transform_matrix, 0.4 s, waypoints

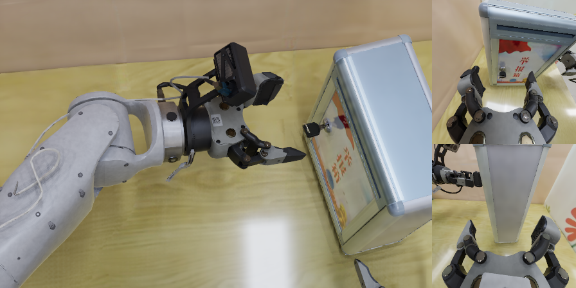R 334 -242 170, 98 18 1, 18 -98 -1, 121. L 497 -105 199, 15 -97 -19, -97 -17 14, 91. Camera 190 2 1023, 32 -1 -95, -3 -100 0
right matrix: -0.007 0.176 0.984 0.334 -0.009 -0.984 0.176 -0.242 1.000 -0.008 0.008 0.170; gripper: 0.121
left matrix: 0.171 -0.975 0.145 0.497 -0.165 -0.174 -0.971 -0.105 0.971 0.141 -0.191 0.199; gripper: 0.091

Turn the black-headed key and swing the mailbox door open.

right matrix: 0.002 0.225 0.974 0.327 -0.005 -0.974 0.225 -0.251 1.000 -0.006 -0.001 0.155
left matrix: 0.202 -0.956 0.211 0.493 -0.055 -0.227 -0.972 -0.096 0.978 0.185 -0.098 0.168; gripper: 0.051
